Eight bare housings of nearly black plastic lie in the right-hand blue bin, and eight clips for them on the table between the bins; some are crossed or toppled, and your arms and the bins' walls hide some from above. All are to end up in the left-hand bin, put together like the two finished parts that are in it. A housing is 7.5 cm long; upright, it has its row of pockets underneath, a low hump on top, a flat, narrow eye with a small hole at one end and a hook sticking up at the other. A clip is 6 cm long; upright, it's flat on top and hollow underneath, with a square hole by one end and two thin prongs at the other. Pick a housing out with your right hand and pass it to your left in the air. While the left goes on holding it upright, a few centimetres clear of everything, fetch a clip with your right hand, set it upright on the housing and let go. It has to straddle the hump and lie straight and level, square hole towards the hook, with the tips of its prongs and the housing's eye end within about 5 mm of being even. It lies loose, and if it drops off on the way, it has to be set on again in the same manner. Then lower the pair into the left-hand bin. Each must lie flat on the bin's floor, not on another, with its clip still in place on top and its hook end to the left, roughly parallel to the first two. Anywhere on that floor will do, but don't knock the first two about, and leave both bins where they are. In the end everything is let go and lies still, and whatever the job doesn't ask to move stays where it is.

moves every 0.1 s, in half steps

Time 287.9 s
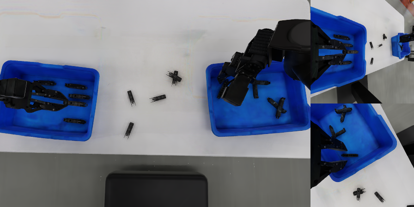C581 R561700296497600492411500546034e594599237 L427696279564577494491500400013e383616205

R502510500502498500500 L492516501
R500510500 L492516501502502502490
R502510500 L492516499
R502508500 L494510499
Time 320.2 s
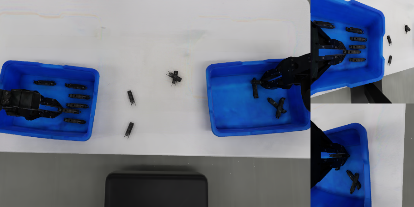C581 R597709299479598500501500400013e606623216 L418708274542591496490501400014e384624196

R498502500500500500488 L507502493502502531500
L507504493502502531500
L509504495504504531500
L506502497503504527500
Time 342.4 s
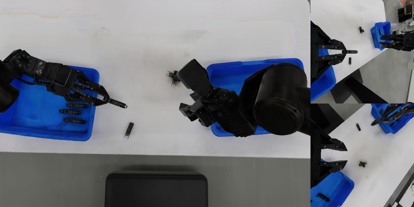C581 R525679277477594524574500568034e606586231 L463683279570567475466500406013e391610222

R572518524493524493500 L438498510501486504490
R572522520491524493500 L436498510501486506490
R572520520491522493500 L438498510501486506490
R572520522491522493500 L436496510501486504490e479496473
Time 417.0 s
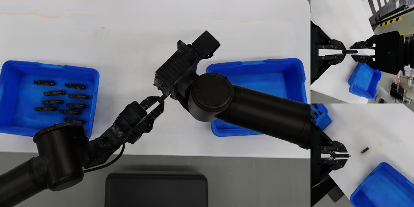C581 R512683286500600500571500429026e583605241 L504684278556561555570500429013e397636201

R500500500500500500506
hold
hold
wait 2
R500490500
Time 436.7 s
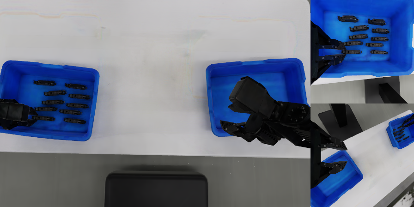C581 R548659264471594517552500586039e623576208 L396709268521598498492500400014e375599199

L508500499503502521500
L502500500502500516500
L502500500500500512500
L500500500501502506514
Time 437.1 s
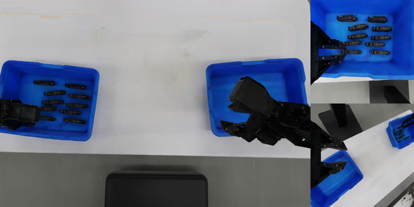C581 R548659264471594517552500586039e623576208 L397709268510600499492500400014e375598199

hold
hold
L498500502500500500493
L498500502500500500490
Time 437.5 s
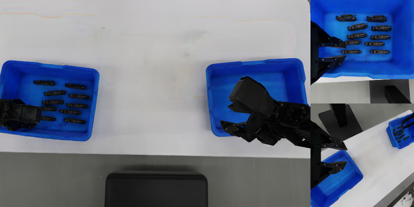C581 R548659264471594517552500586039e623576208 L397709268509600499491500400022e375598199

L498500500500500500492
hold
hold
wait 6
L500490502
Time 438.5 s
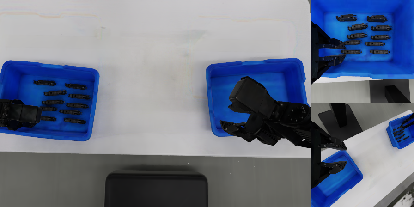C581 R548659264471594517552500586039e623576208 L397709267509600499491500400017e375598198

L498480502
L500470502
L500464502
L500456502
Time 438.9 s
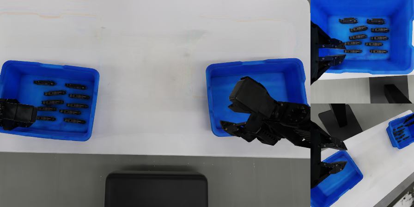C581 R548659264471594517552500586039e623576208 L397704267509600499491500400017e374596197

L499450504
L486432516502500500522
L472416527502500500522
L463408533502498500517
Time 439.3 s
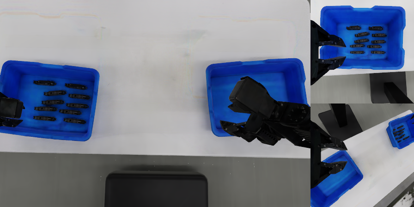C581 R548659264471594517552500586039e623576208 L393689270509600498490499400036e372592193

L465408534502498500506
L465408534
L465408534
L477444523
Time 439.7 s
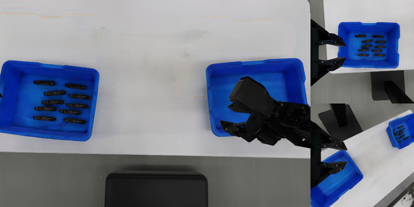C581 R548659264471594517552500586039e623576208 L386673274509600498491499400039e372589193

L492480511
hold
hold
hold
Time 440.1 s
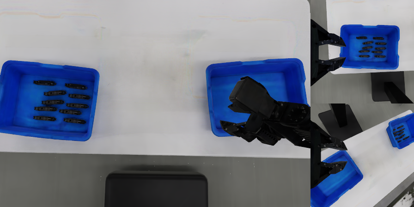C581 R548659264471594517552500586039e623576208 L385671276509600500491500400039e372589193

hold
hold
hold
hold
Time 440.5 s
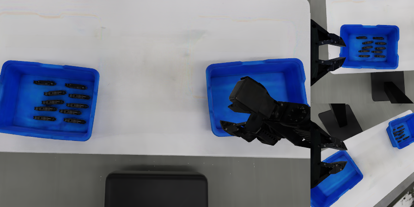C581 R548659264471594517552500586039e623576208 L385671276509600499491500400039e372589193

hold
hold
hold
hold
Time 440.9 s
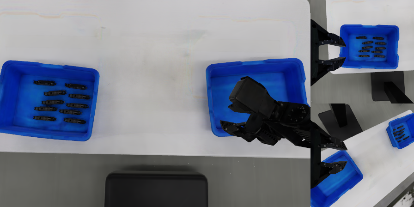C581 R548659264471594517552500586039e623576208 L385671276509600499491500400039e372589193

done
